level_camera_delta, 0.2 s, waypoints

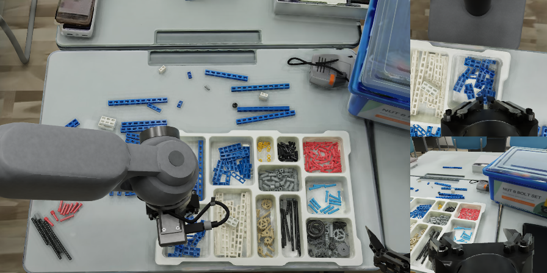R 318 859 193, -23 56 79, 96 2 26, 88. L -56 967 225, 0 100 0, -99 0 -14, 5. Camera 997, 0 93 38, 100 0 0

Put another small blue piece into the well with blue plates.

L500504501500500500495
